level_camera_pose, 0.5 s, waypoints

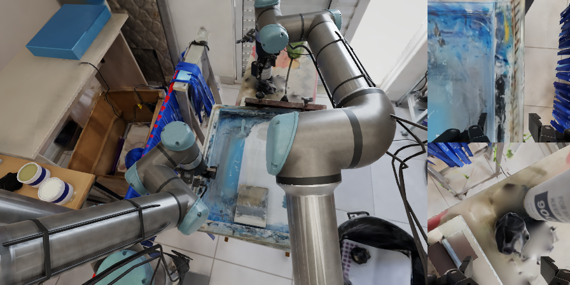R 133 664 746, 7 99 8, 70 -10 71, 87. L -142 746 328, 1 100 7, -98 0 17, 57. Camera 775, -11 84 53, 99 13 0
R533666436507599508570490571087 L465686332501600507402500517057

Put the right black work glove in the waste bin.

R536681445507599508570490571087 L465687332501600507402500518056
